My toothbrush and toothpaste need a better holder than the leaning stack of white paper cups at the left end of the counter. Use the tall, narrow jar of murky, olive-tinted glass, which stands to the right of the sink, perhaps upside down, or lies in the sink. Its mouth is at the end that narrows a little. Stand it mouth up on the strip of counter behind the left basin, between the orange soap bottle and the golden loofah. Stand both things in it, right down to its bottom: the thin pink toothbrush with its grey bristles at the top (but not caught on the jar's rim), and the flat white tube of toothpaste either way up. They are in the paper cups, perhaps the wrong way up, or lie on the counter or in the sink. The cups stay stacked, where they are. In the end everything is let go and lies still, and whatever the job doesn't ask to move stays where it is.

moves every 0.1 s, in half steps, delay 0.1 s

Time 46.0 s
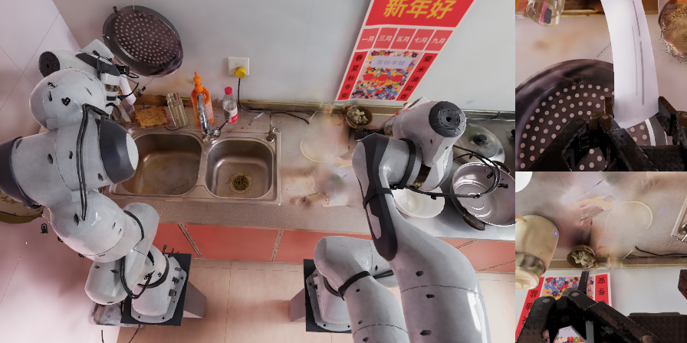C561 R592679378503587549400501505088e565637229 L387691461514565575401503516047e422611315

L595514521530540500490
L591514523530532500490
L587514523528528500490
L574516528520518501490
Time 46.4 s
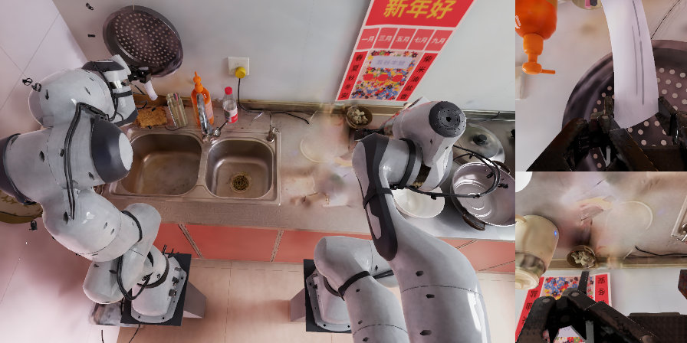C561 R592679378503587549400501505088e565637229 L407694465534549580409496541047e417612318

L558516533514510499490
L544512534506502502490
L536512528
L519506515
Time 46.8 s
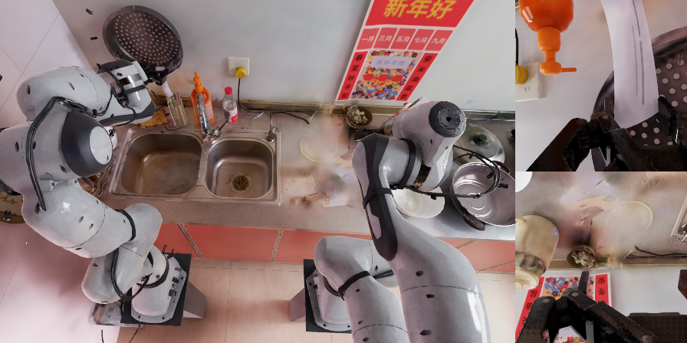C561 R592679378503587549400501505088e565637229 L417697471537545581411493544047e408613322

L506500506
L496498502
hold
hold
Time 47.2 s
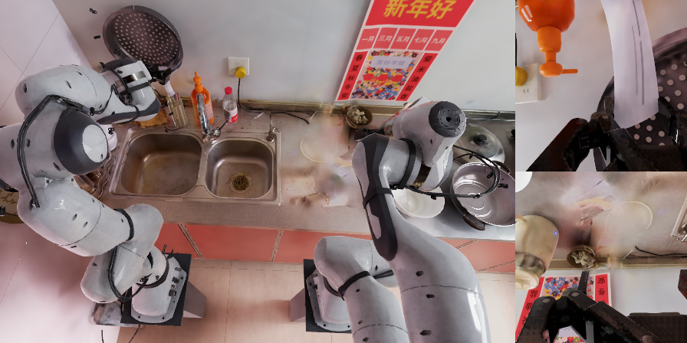C561 R592679378503587549400501505088e565637229 L418698472537545582411493544047e406614323

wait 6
L500510500504502500490
L500522500
L498534500504500498490
L498536502
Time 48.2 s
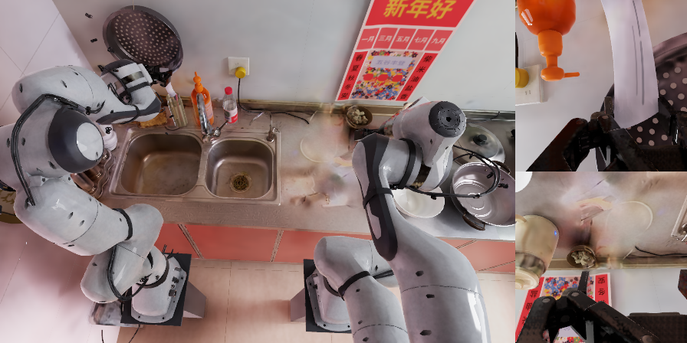C561 R592679378503587549400501505088e565637229 L418702472538543582411493545047e402616325

L500536502
L500536502500500502490
L500538502
L500542502500502500490
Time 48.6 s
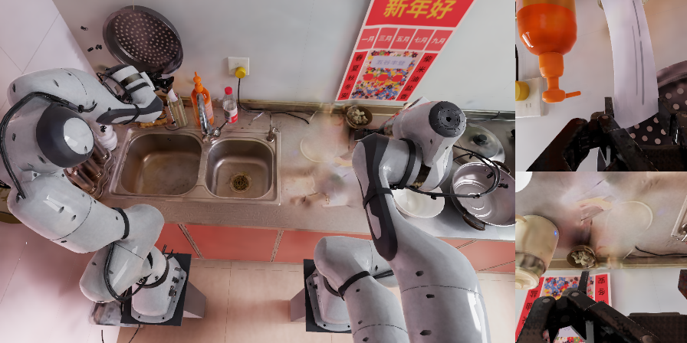C561 R592679378503587549400501505088e565637229 L418709472538542582411492545047e396619329

L500546502
L498548502498502498490
L502548504496502498490
L500544504496502498490e495516526
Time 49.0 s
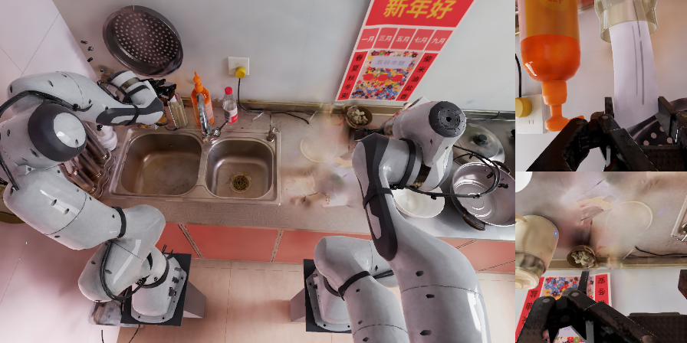C561 R592679378503587549400501505088e565637229 L418719472540543581412494546047e392623333

L500528502e511504517
L504522502496504502490
L500520502494502502490
L498526502494502502490
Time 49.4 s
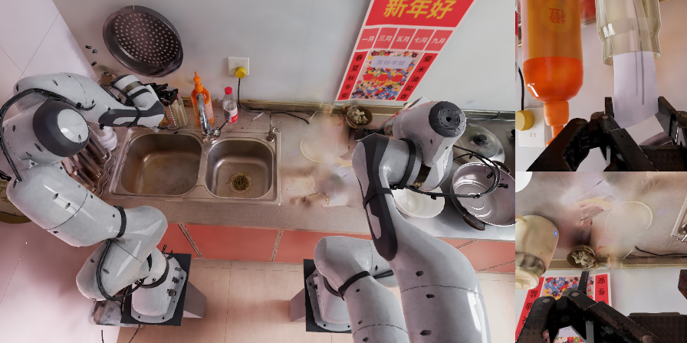C561 R592679378503587549400501505088e565637229 L418725472541545579412495548047e391625336

L500520502
L500514502496502502490
L500514502e515500509
L500516502496500500490e515500511
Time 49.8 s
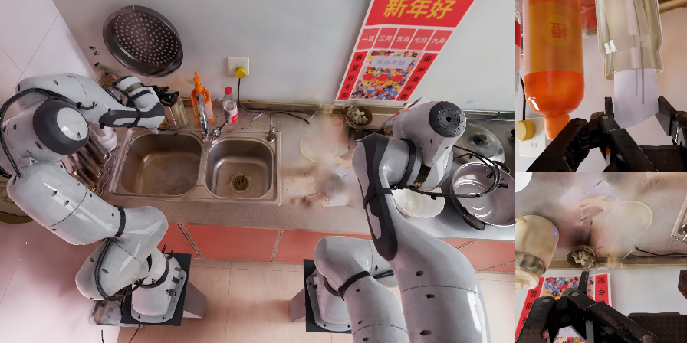C561 R592679378503587549400501505088e565637229 L418729473541548578413495549047e390627338

L502514502496502500490
L498510502
L498510502
L500506500
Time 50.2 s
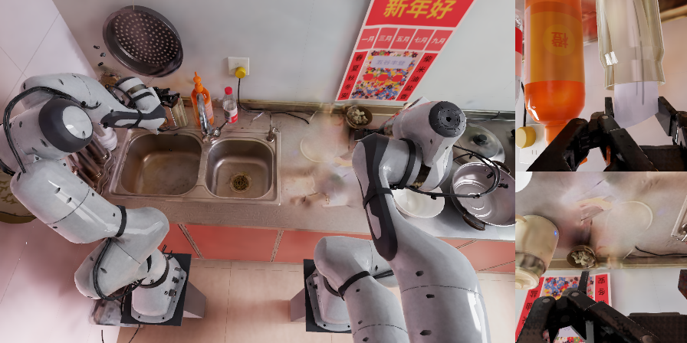C561 R592679378503587549400501505088e565637229 L419732473542549577413496550047e391628340

hold
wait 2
L498500500498500502490
L500502500496500504490
L500502500
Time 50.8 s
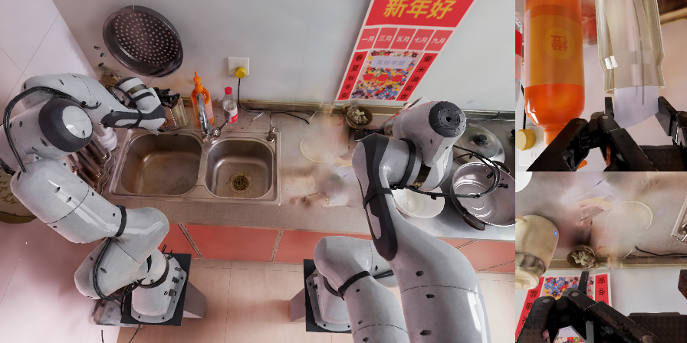C561 R592679378503587549400501505088e565637229 L419732473541550576414495550047e390628340

L500502500496500502490
L498504498
hold
L500500500500500500515
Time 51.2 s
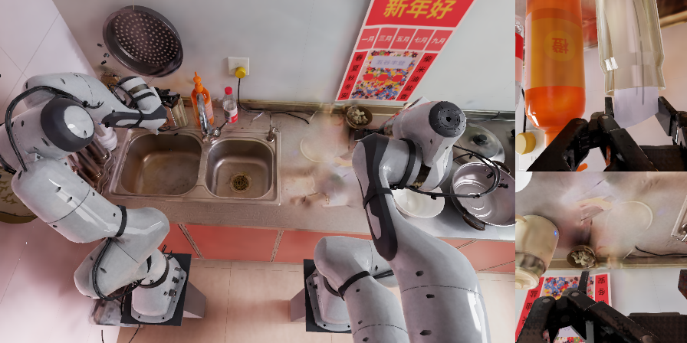C561 R592679378503587549400501505088e565637229 L419732473541551575414495550047e391628341

L498500500500500500515
L500500500500500500515e512496501
L500500500500500500508e514494501
L497484490
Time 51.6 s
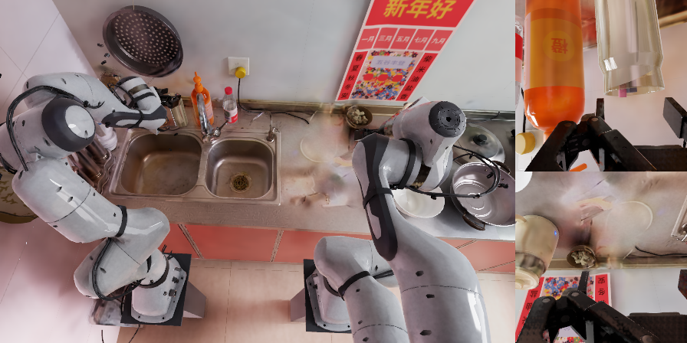C561 R592679378503587549400501505088e565637229 L419732473541551575414495550062e393627339

L491468482
L482450457494502500508
L480444437490502501508
L482456435488504501518
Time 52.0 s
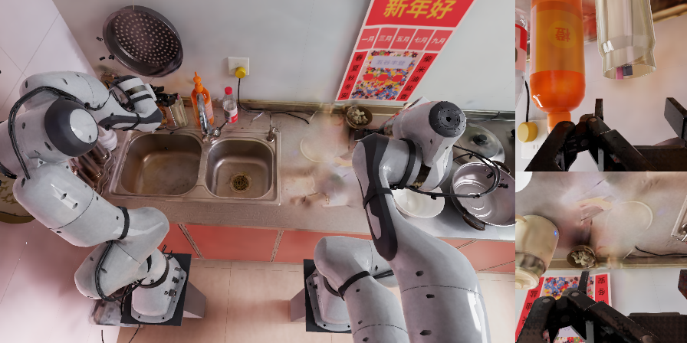C561 R592679378503587549400501505088e565637229 L415723466540554574413496550070e398621333

L489474451490504501512
L492488466490504501509
L490486472494502500500
L495486474496502500500
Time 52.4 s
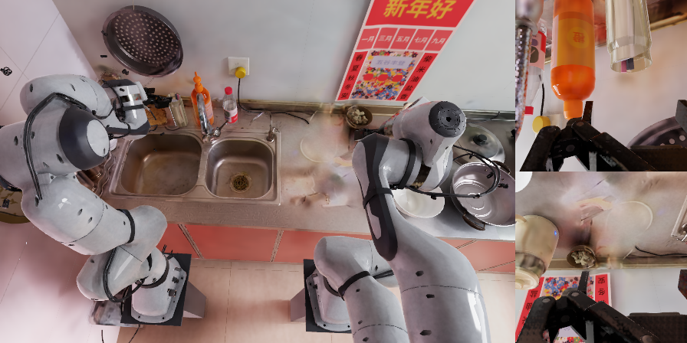C561 R592679378503587549400501505088e565637229 L413719458541559569414499552082e407614324

L497494484
L497496490496500498506
L495494490496500498506
L495492486
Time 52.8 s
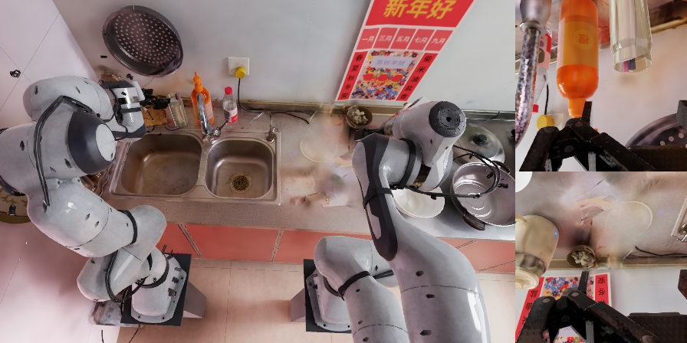C561 R592679378503587549400501505088e565637229 L412717455541560568414500552088e411613321

L495492484498502500500
L497494484
L495492486496502500500
L498496492
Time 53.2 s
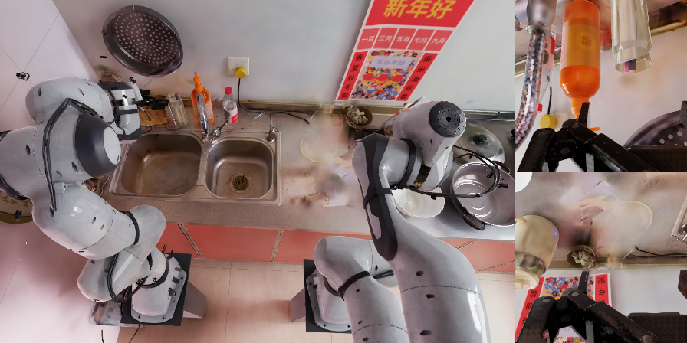C561 R592679378503587549400501505088e565637229 L411716452542561567415501552088e414612319

hold
hold
hold
hold
hold
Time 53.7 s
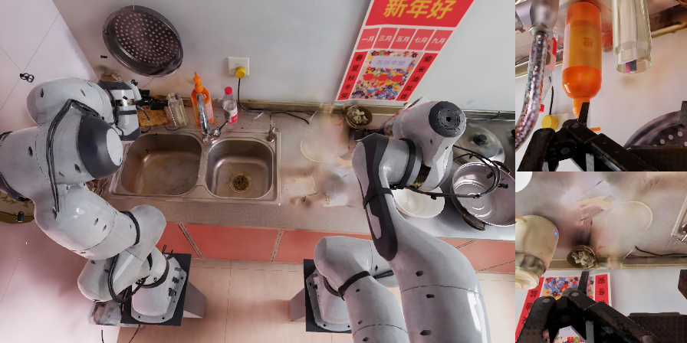C561 R592679378503587549400501505088e565637229 L411716452542562566415501553088e415612319

hold
hold
hold
hold
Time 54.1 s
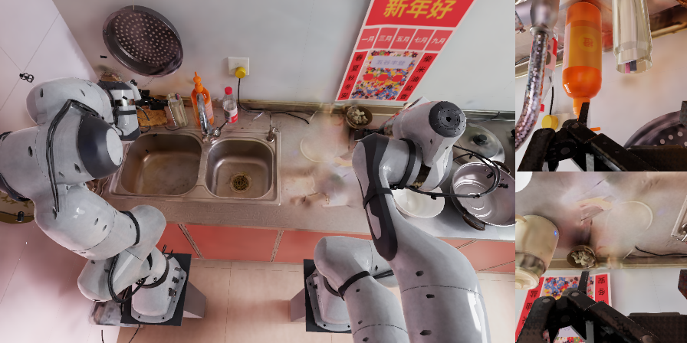C561 R592679378503587549400501505088e565637229 L411716452542562566415501553088e415612319

hold
hold
hold
hold
